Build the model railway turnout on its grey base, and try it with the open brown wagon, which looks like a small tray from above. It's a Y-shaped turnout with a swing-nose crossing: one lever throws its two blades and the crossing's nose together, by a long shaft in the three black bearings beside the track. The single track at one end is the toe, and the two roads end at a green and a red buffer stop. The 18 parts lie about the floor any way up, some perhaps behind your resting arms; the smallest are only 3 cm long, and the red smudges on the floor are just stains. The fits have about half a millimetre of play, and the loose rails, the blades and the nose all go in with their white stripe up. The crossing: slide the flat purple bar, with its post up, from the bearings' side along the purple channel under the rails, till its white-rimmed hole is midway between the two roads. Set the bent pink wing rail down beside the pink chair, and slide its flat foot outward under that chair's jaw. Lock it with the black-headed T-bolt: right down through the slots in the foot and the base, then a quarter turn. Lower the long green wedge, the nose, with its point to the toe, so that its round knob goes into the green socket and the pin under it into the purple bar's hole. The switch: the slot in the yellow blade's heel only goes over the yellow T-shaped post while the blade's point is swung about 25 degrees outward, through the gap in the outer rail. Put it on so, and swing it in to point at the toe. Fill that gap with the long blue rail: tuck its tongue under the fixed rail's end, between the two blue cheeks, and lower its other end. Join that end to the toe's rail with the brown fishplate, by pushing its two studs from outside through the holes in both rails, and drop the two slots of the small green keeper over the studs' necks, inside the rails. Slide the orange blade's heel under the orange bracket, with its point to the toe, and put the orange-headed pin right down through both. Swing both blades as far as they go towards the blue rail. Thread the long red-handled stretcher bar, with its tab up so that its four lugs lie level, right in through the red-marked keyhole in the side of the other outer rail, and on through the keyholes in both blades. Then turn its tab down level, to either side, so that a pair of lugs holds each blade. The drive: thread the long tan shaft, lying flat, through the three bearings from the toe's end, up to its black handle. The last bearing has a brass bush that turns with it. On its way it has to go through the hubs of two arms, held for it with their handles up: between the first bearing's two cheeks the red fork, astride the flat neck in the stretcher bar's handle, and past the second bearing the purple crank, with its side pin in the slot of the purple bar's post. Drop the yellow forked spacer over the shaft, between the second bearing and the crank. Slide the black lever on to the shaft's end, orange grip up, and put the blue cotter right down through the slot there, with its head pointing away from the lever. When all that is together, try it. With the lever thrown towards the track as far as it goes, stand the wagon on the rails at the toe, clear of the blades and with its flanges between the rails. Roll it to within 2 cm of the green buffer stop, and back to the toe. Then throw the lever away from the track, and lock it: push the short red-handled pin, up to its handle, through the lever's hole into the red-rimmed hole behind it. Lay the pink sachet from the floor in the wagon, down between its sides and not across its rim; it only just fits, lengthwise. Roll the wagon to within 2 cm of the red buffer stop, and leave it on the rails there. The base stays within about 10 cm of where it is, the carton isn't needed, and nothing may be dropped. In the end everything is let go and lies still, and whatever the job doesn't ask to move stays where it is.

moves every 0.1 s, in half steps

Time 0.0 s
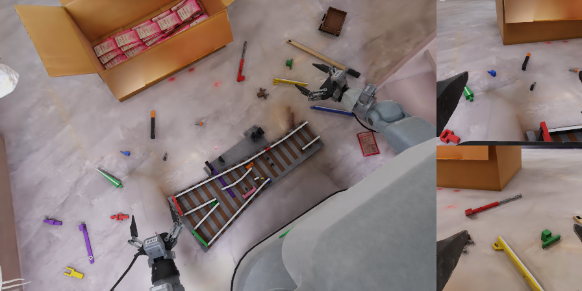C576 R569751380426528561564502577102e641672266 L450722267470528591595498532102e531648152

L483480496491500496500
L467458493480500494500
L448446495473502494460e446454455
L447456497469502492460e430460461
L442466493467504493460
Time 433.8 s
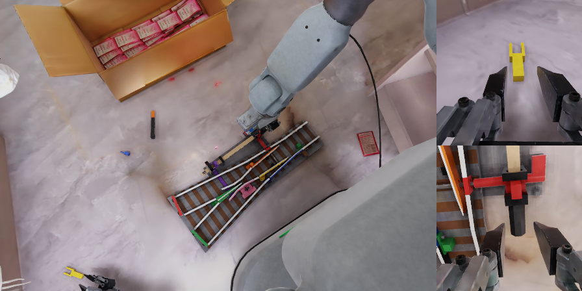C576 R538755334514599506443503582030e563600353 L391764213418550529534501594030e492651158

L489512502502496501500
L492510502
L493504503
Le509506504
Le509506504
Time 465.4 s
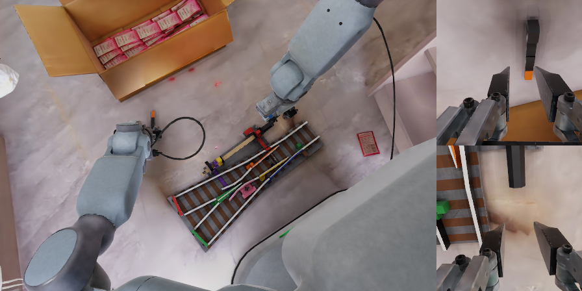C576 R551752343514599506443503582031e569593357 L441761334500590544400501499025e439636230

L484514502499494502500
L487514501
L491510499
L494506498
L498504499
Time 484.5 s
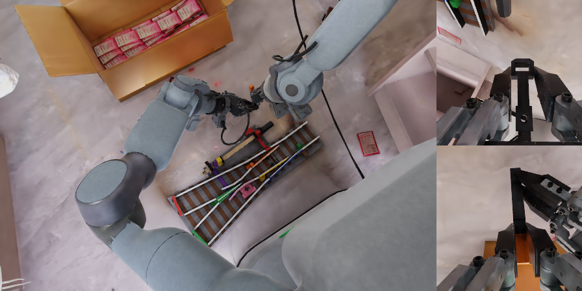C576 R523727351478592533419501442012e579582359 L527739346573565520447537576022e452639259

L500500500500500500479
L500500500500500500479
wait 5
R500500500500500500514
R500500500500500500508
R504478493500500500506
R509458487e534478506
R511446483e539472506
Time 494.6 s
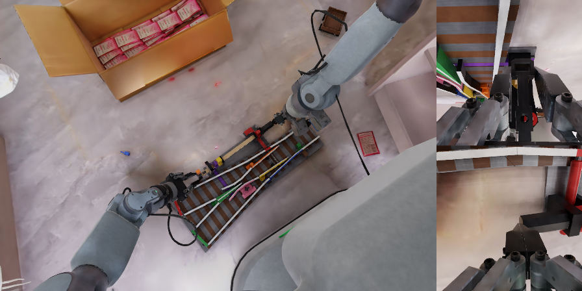C576 R545765339476597505421483441000e590609361 L481764293557571541442500581022e437633213

L507498500
L506498502
L506498502
L505500503
L506498506
L504498505e495492511
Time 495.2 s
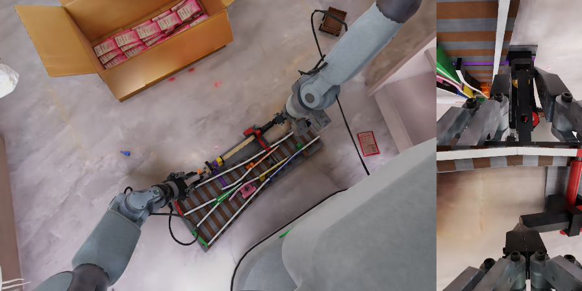C576 R545765339476597505421483441000e590609361 L482764294557571541442500581022e437634214

L502496504e495490511
L503496502
L506496502
L507496500
L507498500
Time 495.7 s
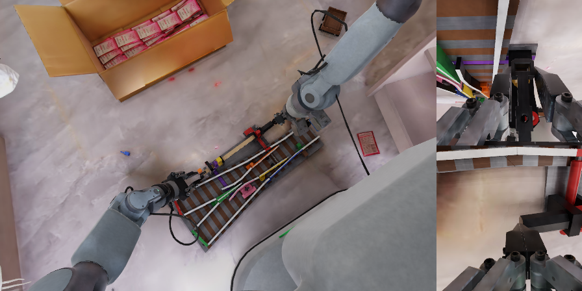C576 R545765339476597505421483441000e590609361 L483763294557571541442500581022e437633215

L506498502
L503500502
L505498503
L505498503
L503498502
L503498502
L503498502
L503498502
L503498502
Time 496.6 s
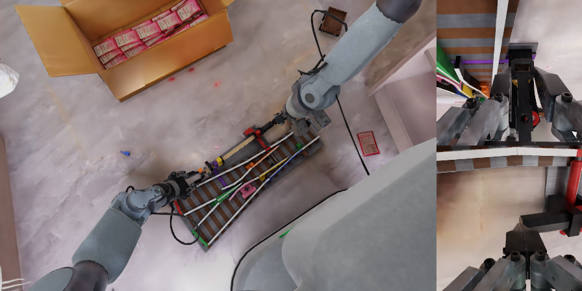C576 R545765339476597505421483441000e590609361 L483763294557571541442500581022e437633215

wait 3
L502498501
L503498502
hold
L503500502
L502500504
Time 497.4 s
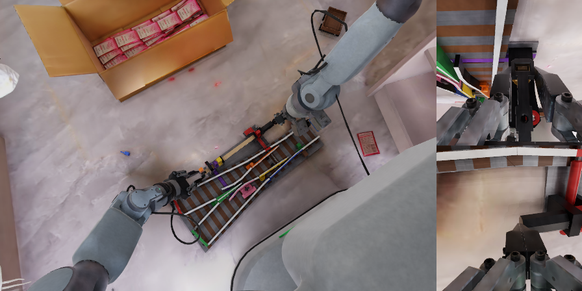C576 R545765339476597505421483441000e590609361 L484763295557571541442500581022e437633215

L502500504
L501498503
L501498503
L503498502
L503498502
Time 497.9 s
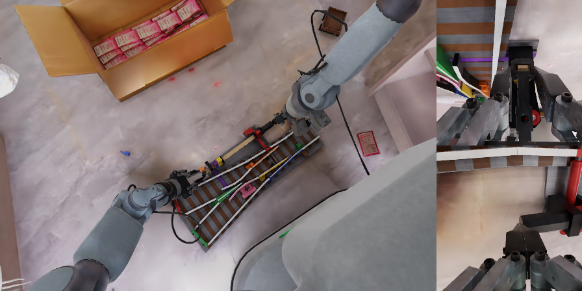C576 R545765339476597505421483441000e590609361 L484763295557571541442500581022e437633216

L503498502
L503500502
L505500503e498494511
L504500505e497494512
L505500503
L506500506
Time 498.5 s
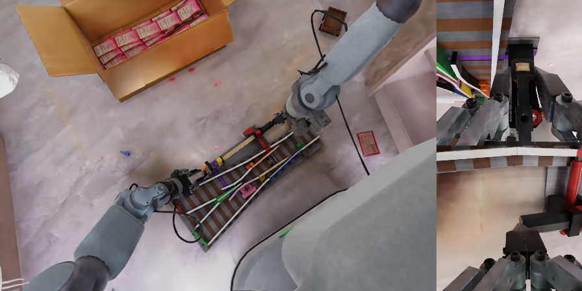C576 R545765339476597505421483441000e590609361 L486763296557571541442500581022e437633217

L509500508
L509500508
L510500507
L509500508
L506498506
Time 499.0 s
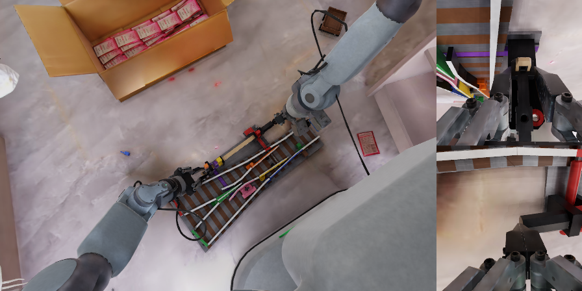C576 R545765339476597505421483441000e590609361 L488763298557571541442500581022e437633218

L503498502
L503498502
L503498502
hold
L503498502
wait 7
L502498501
hold
L502498501500500500514
L502498501500500500512
L502498501500500500510
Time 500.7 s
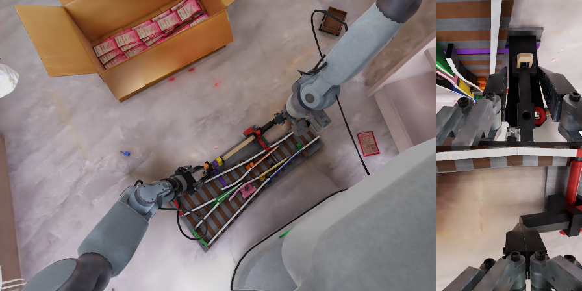C576 R545765339476597505421483441000e590609361 L489763298557571541442500581031e437633218

L494502498
L494502498
L494502498
L494502498
L489486495
L482468491
L482458488
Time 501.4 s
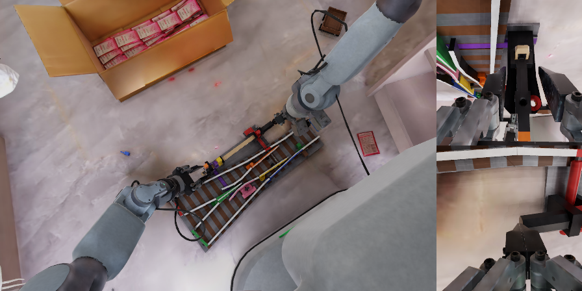C576 R545765339476597505421483441000e590609361 L486759297557571541442500581032e436630216

L484458487
L493474493
L495492497
hold
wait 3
L481480492500488500500
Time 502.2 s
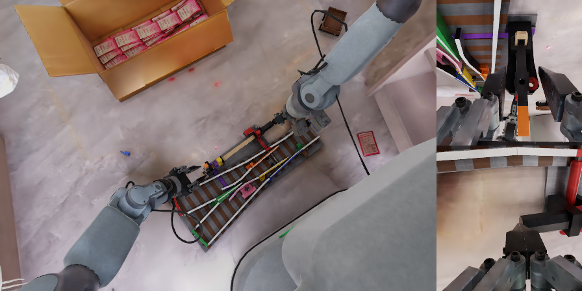C576 R545765339476597505421483441000e590609361 L485754296556571542441500580032e434626212

L464458486500476500500
L463458488500468500494
L475466498501464498494
L480474501501462498495
L475478498500462500500
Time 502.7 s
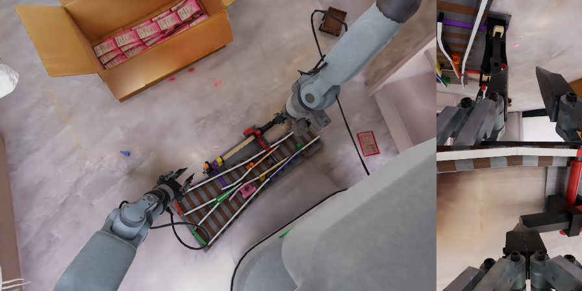C576 R545765339476597505421483441000e590609361 L474746295540571557419499558027e433619200

L475478503500462500500
L473480504499462497500
L472482506499462497500
L468486505500462500500
L468488508501464498500
